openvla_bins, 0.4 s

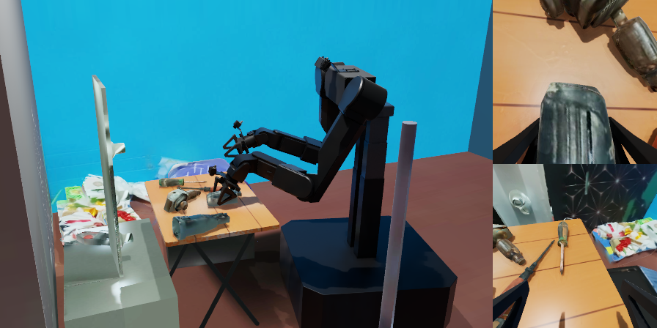R -87 -57 2132, -92 38 4, -10 -35 93, 99. L -113 134 1939, -58 79 18, -34 -44 83, 66. Camera 817, 0 -94 -34

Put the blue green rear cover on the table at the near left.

128 128 128 128 128 128 252 131 106 120 129 130 126 64
